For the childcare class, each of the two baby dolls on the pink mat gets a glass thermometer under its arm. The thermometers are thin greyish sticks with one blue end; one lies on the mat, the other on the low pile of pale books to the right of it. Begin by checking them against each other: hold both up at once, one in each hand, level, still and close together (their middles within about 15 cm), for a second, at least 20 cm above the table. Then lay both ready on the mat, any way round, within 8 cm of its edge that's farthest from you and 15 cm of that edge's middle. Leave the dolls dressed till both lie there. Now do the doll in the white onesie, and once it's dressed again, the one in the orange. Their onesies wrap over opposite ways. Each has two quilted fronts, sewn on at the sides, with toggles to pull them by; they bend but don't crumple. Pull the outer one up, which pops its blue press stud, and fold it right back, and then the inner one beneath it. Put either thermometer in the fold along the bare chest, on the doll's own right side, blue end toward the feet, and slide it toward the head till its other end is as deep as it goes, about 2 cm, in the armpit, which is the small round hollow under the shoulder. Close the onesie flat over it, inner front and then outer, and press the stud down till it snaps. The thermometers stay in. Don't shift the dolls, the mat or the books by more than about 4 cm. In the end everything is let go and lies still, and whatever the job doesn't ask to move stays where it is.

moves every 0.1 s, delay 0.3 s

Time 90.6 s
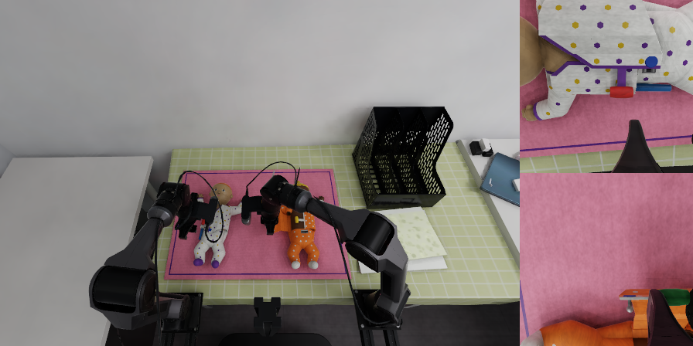C558 R505711332491600502498498600021 L447705328500600503486503401040

R491531501
R495526501
R498514501
R499505501
R499500500500500501518
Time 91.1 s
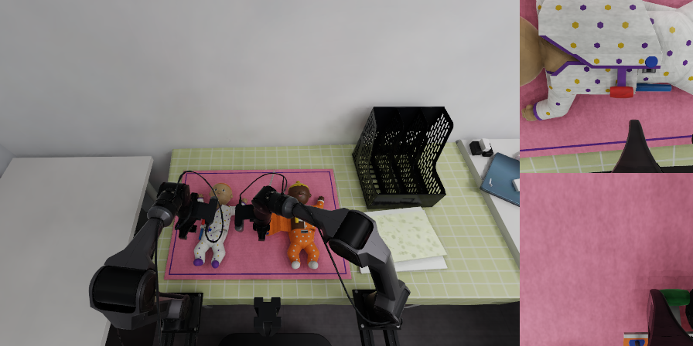C558 R499725332491600502498498600021 L447705328500600503486503401040

R500499500500500501518
R500499501500500501511
hold
hold
hold
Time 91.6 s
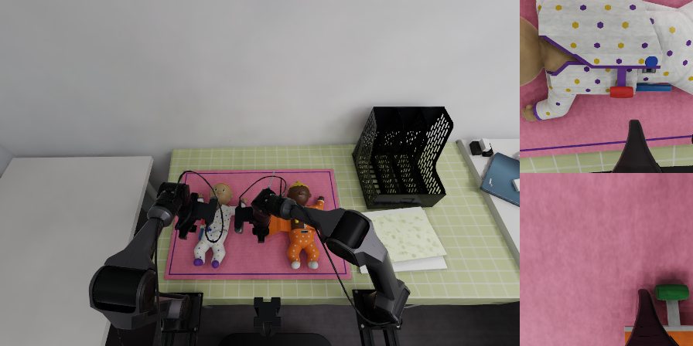C558 R499728332490600502498498600037 L447705328500600503486503401040

hold
R500492501
R500485501
R501471501
R501457502
R507457502
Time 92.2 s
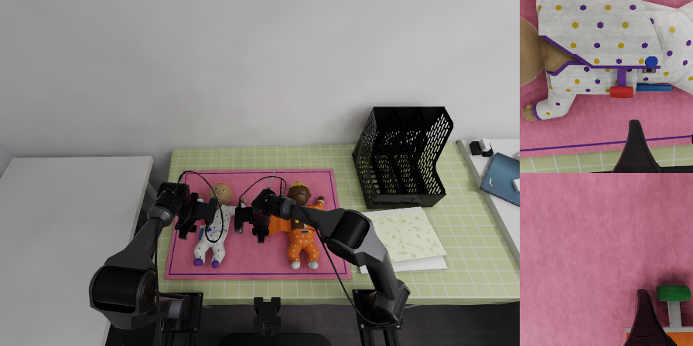C558 R499728332490599502498498600038 L447705328500600503486503401040

R514463503
R527475505
R537483505
R534490503
R535492503
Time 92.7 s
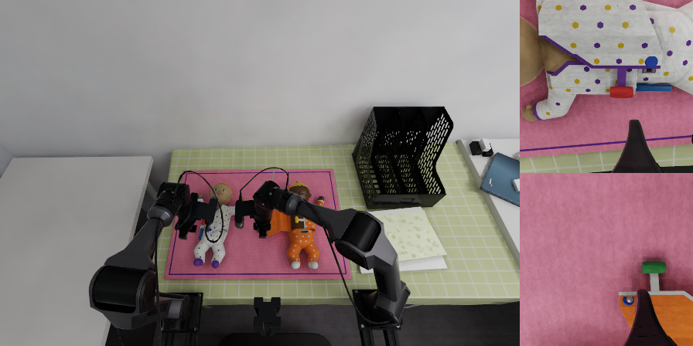C558 R501715332489599502498497600038 L447705328500600503486503401040

R537491503
R540491505
R528492505
R524493504
R522493503
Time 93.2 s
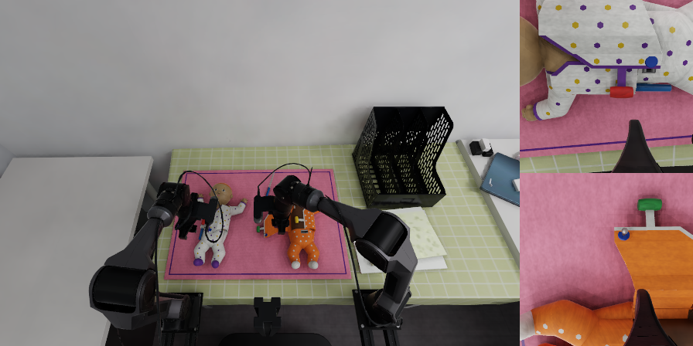C558 R516712333490600501499499600038 L447705328500600503486503401040

R522493503
R520494503
R516494503
R513495503
R508496502
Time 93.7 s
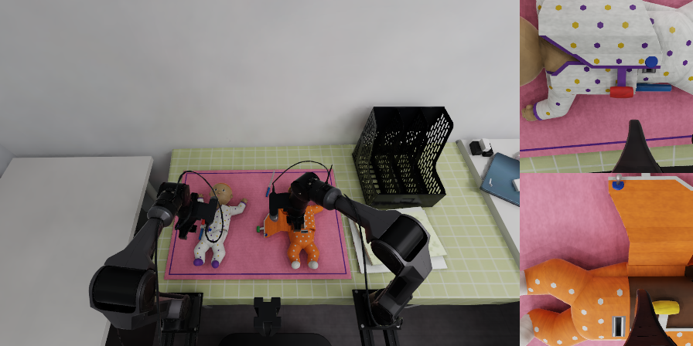C558 R527710335490599501498499600038 L447705328500600503486503401040

R507496502
R508496501
R509495502
R510495502
R508496502
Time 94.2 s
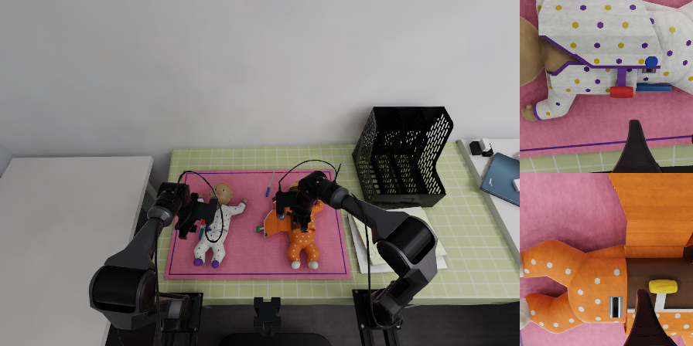C558 R531709335490599501498499600038 L447705328500600503486503401040

R505497501
R502497500
R501497500
R501497500
R501497500
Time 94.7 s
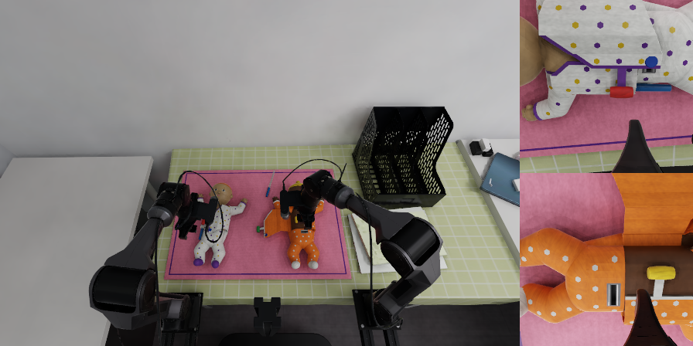C558 R534709336490599501498499600038 L447705328500600503486503401040

hold
hold
hold
hold
R498506500
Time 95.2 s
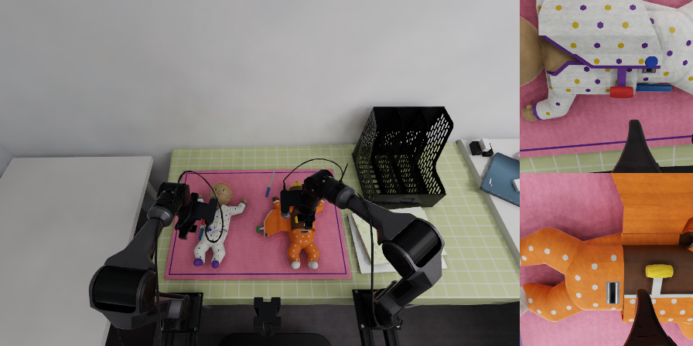C558 R534708336489599502498498600038 L447705328500600503486503401040

R496512499
R494518500500500499500
R493524500
R493525500
R495523500
R496515500
R497510500
R497506499499500499494
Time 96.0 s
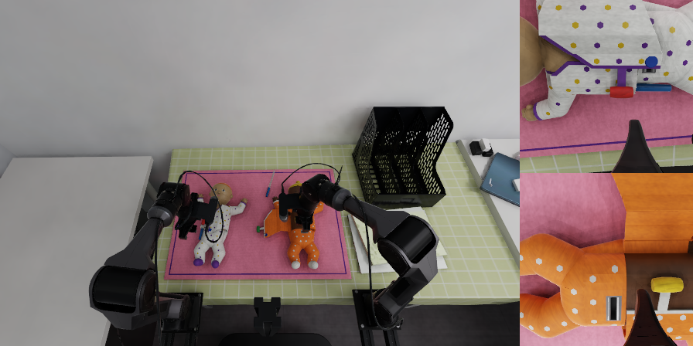C558 R533714336489599502498498600038 L447705328500600503486503401040

R498506499499500499494
R498505499499500499489
R498505499499500499489
R498504499500500499489
R499502500500500499489
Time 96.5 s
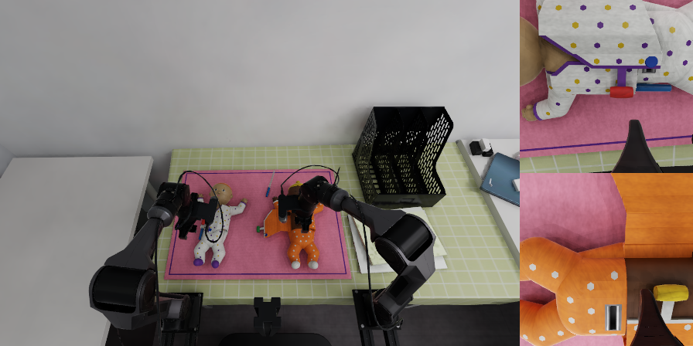C558 R533716336489599502498498600031 L447705328500600503486503401040

R500502499500500499489
R499501499500499500490
R499501499500500500494
R499501499500500500494
R503496499500500500494
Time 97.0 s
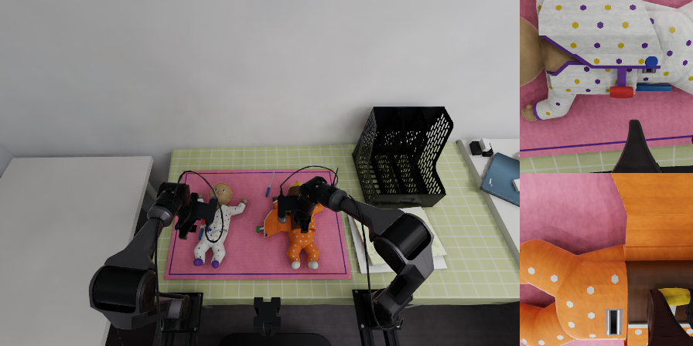C558 R532717336490599502499498600021 L447705328500600503486503401040

R506490499500500500504
R518480499
R530469500
R541469499
R546476499
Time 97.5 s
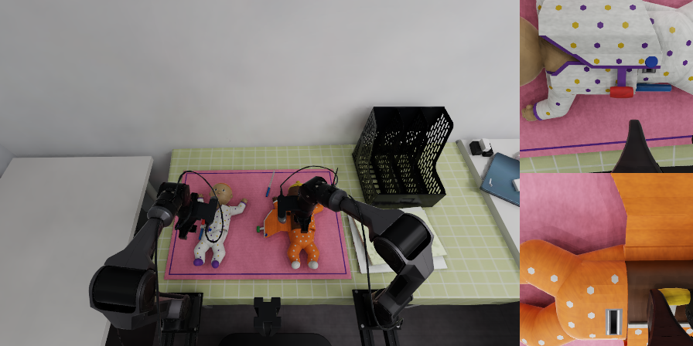C558 R533716336490599502499497600021 L447705328500600503486503401040

R540485499
R539494500500499500500
R541502500
R538504500
R535512500
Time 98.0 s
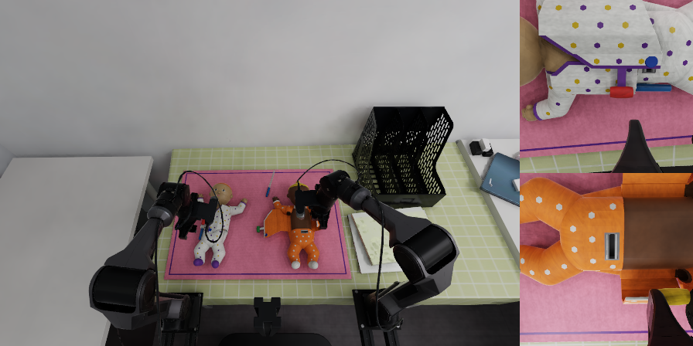C558 R547708336490600502499498600021 L447705328500600503486503401040

R533520499
R528520499
R523526499
R519533499
R513527499
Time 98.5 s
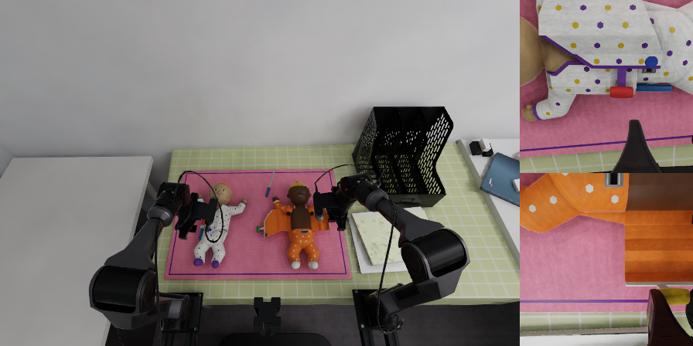C558 R561714336491600501498499600021 L447705328500600503486503401040

R504524499
R500518499
R499510500
R500505499
R501501499501500501518
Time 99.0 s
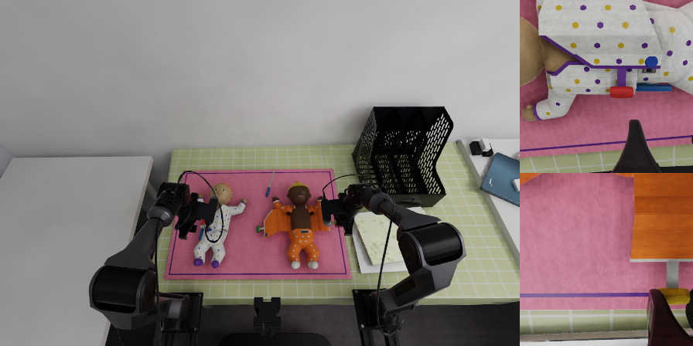C558 R568725336492600502498498600021 L447705328500600503486503401040

R501500499500500500518
R501499499500500500511
R501499500
R502499500
R502499500
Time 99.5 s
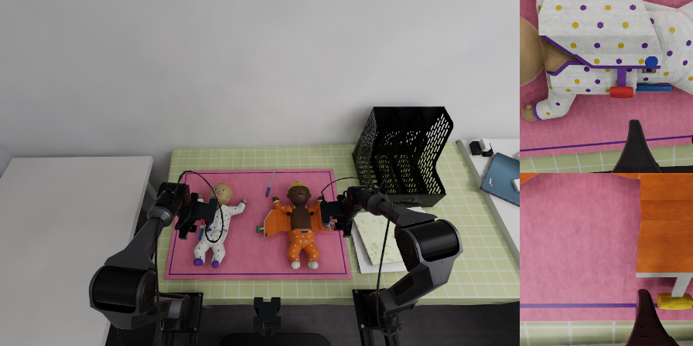C558 R567727336491600501498498600037 L447705328500600503486503401040

hold
R501492500501501500500
R501485500501502500500
R498473502501505500500
R496463503501506500500
R490463507503512499500
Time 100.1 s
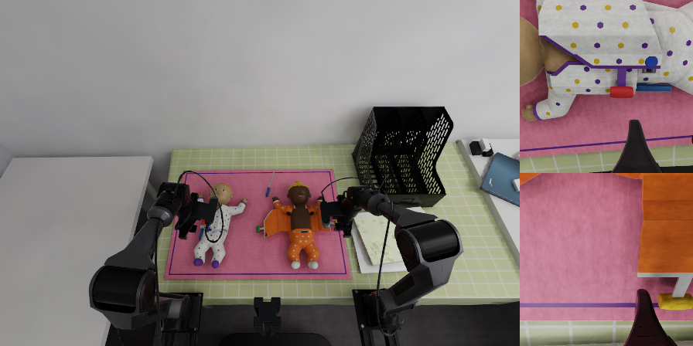C558 R567726336491600502498498600038 L447705328500600503486503401040

R485468509504517499500
R479475511504522499500
R476477513505523499500
R473479515505524499500
R471480516505524499500
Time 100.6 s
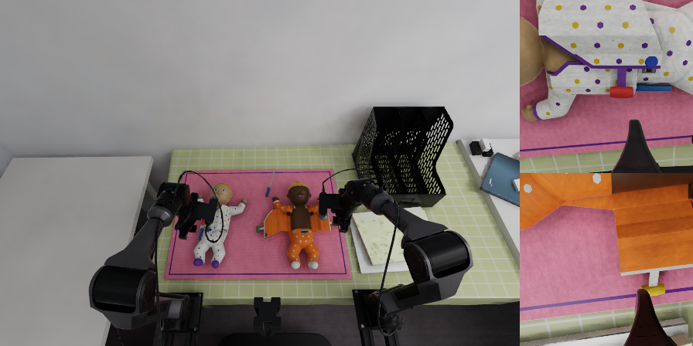C558 R563715337491599505513496599038 L447705328500600503486503401040

R471485516505523499500
R472489515505523500500
R473492514505523501496
R474493515506523502500
R473495515506523502500
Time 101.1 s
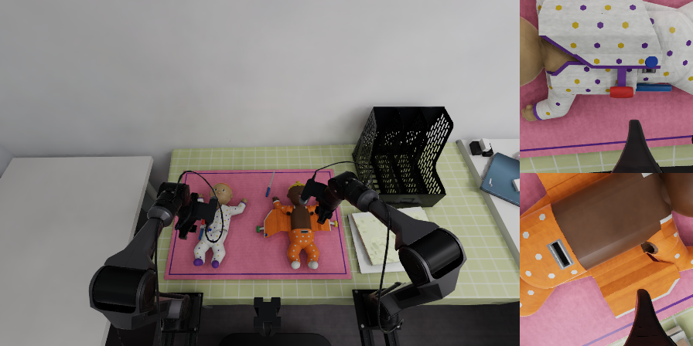C558 R551708342494599514544490589038 L447705328500600503486503401040

R472495516506524502500
R470496516507524502500
R470496517507524502500
R470497517507523502500
R471498516507523503500
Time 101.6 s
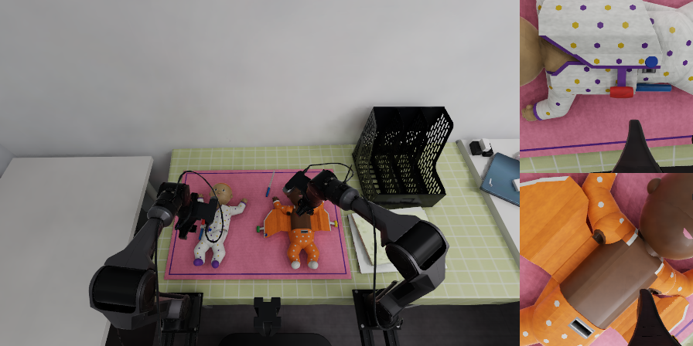C558 R540707346497598521570487570035 L447705328500600503486503401040

R472500515507523503500
R473501515507523503500
R474503515507523503495
R474504515508523504495
R474508515508523505500
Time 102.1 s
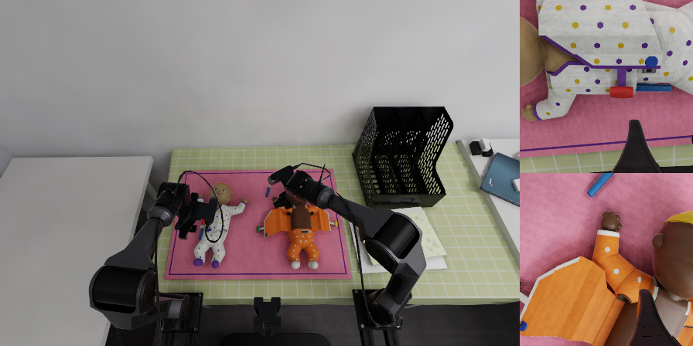C558 R527708351501596529589486543035 L447705328500600503486503401040

R473510515509522505500
R474514515509522506500
R477514514509521506500
R484509511507515504500
R486507510507512503500
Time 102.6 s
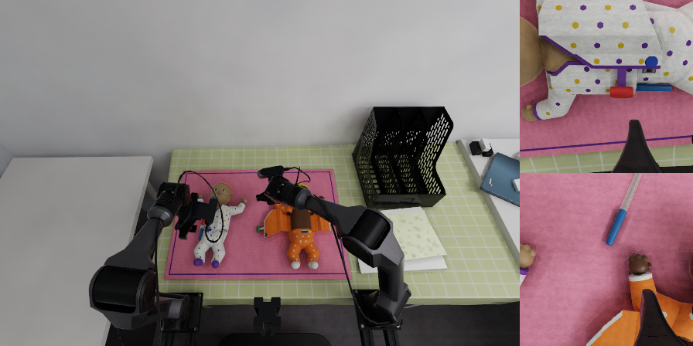C558 R515713355505593537599490511031 L447705328500600503486503401040

R487506510507511503500
R487506509507510503500
R489505508506509503500
R491502507505506502500
R492500507504506502500
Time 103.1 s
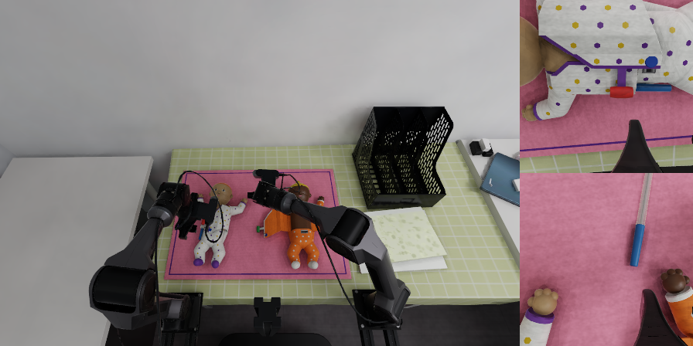C558 R509719358509590542599495490031 L447705328500600503486503401040

R492500507504505502500
R492501507504506502500
R493502506504506501500
R494500505504504501500
R497498504503502500500
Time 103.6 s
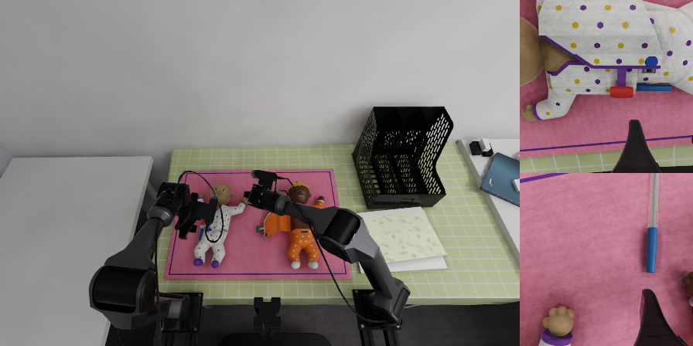C558 R506722359510589544598499480031 L447705328500600503486503401040

R498496504503501500500
R498495504
R498495504
R498496504
R499496503
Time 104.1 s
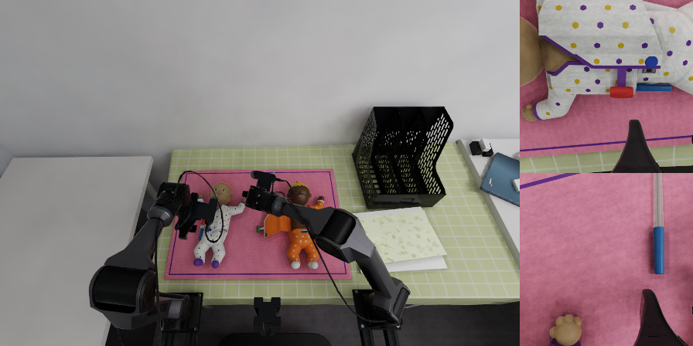C558 R504724360511589545597501476031 L447705328500600503486503401040

R499498502
hold
hold
hold
hold
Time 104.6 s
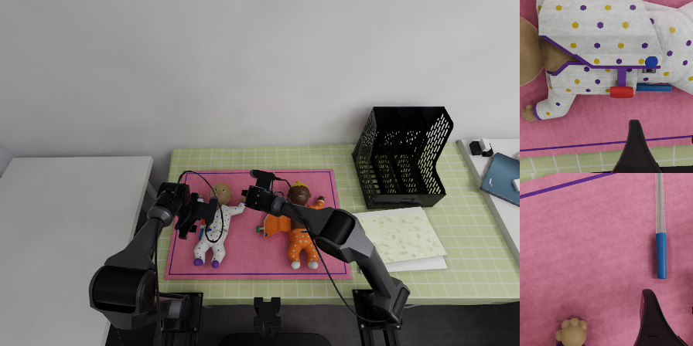C558 R504723361511588547597501476031 L447705328500600503486503401040

R503500507
R505499513500501499500
R507502519
R511505524
R510513519500501499500
R506519512
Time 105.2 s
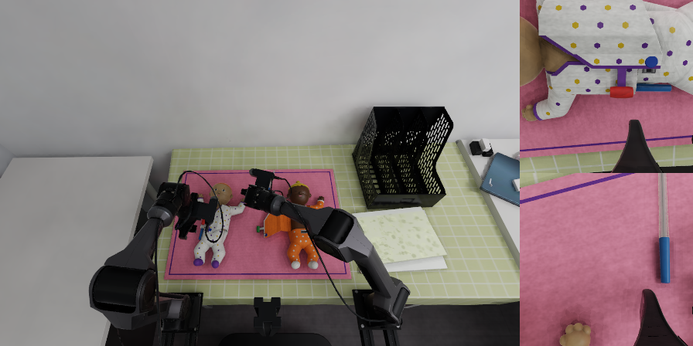C558 R503722363511587547597501475031 L447705328500600503486503401040

R503520509
R501517509
R502511508
R502505506
R501501504
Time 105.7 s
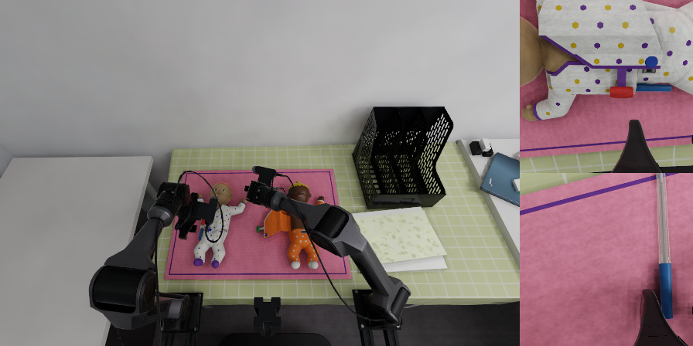C558 R506728368514587547597498474031 L447705328500600503486503401040

R501500503
R501500503501500501494
R501500503501500501494
R501501502500500501489
R501501501500500500489
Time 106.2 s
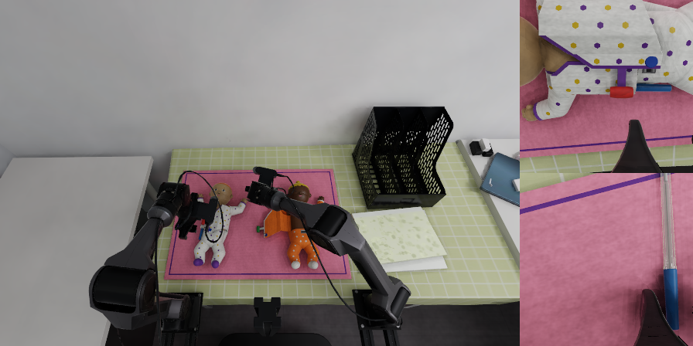C558 R507730369514587547597498474029 L447705328500600503486503401040

R501501500499500500489
R501501499499500500492
R501501499499500500494
R500501498500500500495
R500501498500500500495
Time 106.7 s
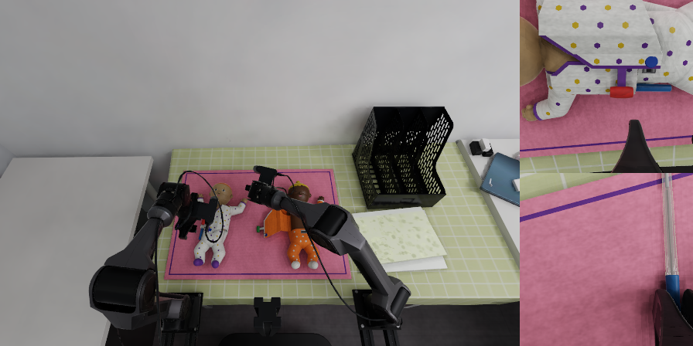C558 R507730370513587548597500474011 L447705328500600503486503401040

R500501498499500500495
R500501499499500500495
R500501499500500500504
R500495499
R500489499
R501477495499499499500
R502465492499498499500
R506454481498497497500
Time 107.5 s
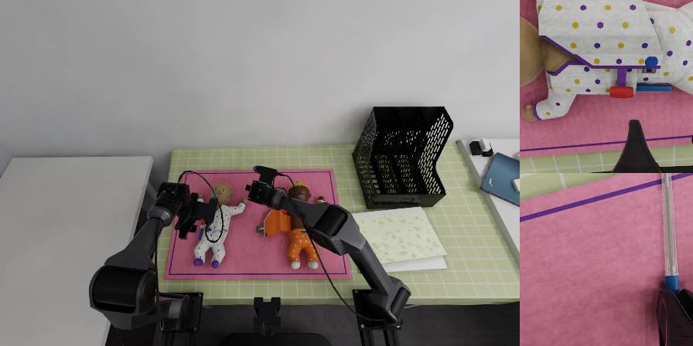C558 R507730370513587548597500474007 L447705328500600503486503401040

R510450471497495496500
R511457463496494496500
R511466460496494496500
R511474463497495496500
R512481462497495496500
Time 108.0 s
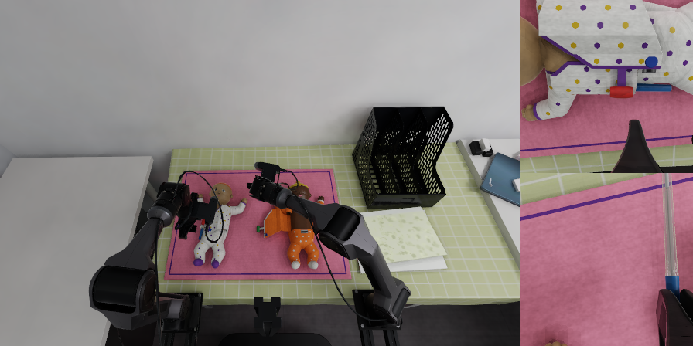C558 R510717364514588545597496478008 L447705328500600503486503401040

R513486461497495496500
R513488461497495497500
R513492460497496497500
R513494459497496497500
R513496459497496497500
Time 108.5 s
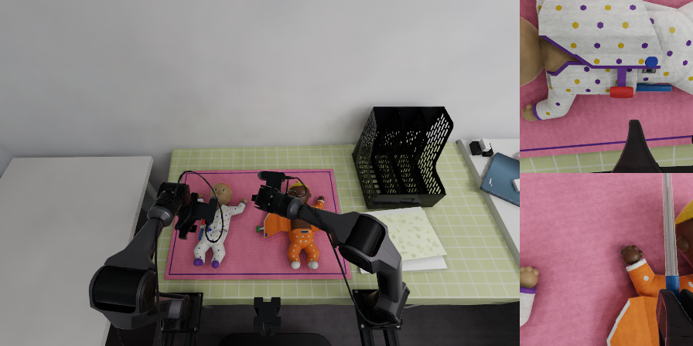C558 R516708348516590542598489486008 L447705328500600503486503401040

R513498459497496497500
R514499459497497497500
R513500461497497497500
R509499473
R507500478499499499500
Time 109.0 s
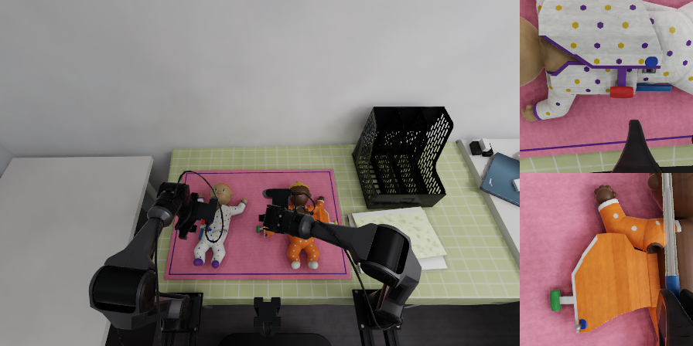C558 R522708331517591538598484494008 L447705328500600503486503401040

R507500480499499499500
R507501479
R505500482499499500500
R504500485
R502499488500499500500
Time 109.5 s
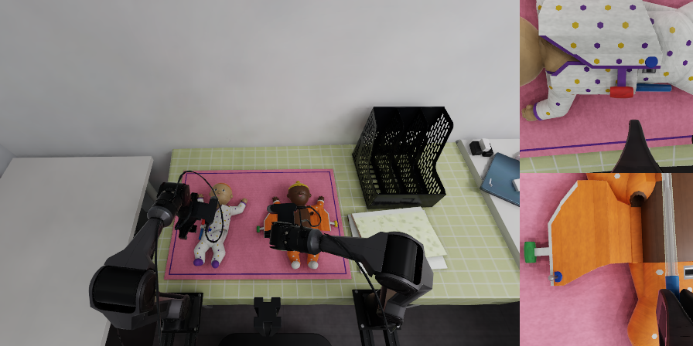C558 R526709320519591536598480498008 L447705328500600503486503401040

R500498492
R499498493
R501499493500500501500
R501499492
R501499491500499501500
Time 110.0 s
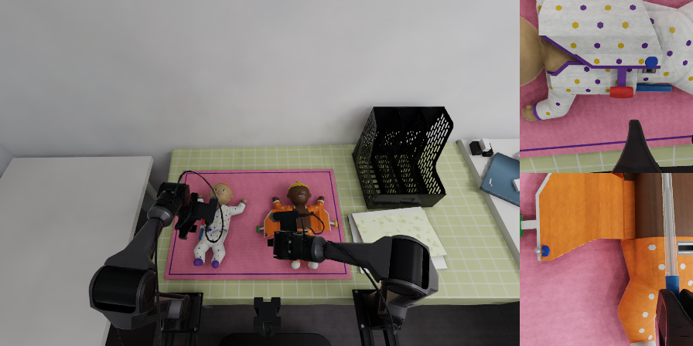C558 R528710315520591535598479500008 L447705328500600503486503401040

R499498493
R498498496
R497497498
R497497499
R497497499
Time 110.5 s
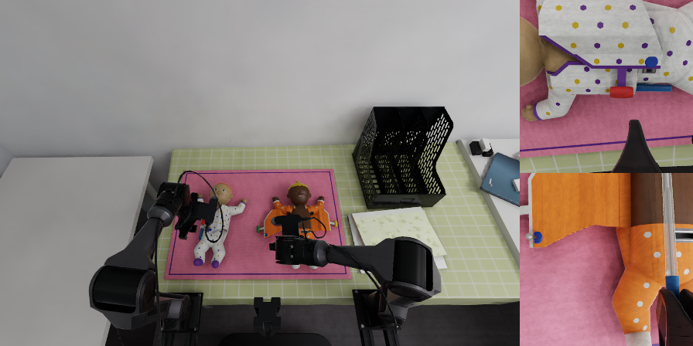C558 R530711312521591535597478501008 L447705328500600503486503401040

R497497499
R497498499
R498498500
hold
hold
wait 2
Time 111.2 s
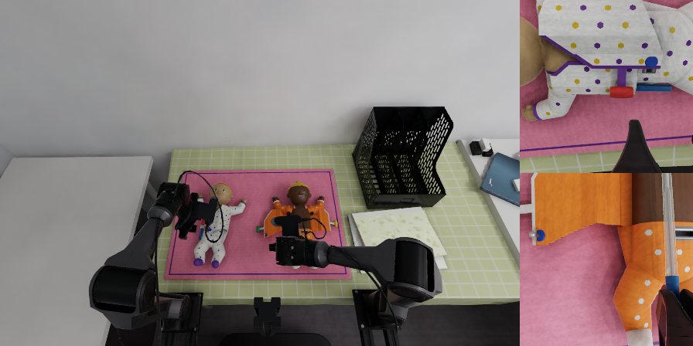C558 R530711312520591535598479501008 L447705328500600503486503401040

R493501500497501501509
R486502499495502503500
R482504498493502503500
R483507499493502502500
R489507500495501501500
R496505501497500499500
R500507502497500499500
R500510502497500499500
